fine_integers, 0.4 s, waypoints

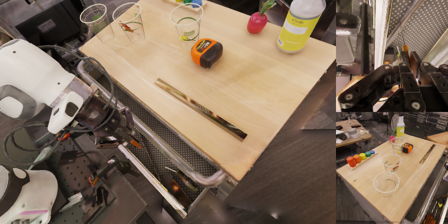R 302 -110 -25, 14 -57 -81, 99 13 8, 11. Camera 320 -372 451, 20 46 -86, 71 -68 -20
30202,-10953,-2482,17315,19215,-4656,1075

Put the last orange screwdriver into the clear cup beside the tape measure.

30114,-10589,-2460,15576,18102,-3543,0
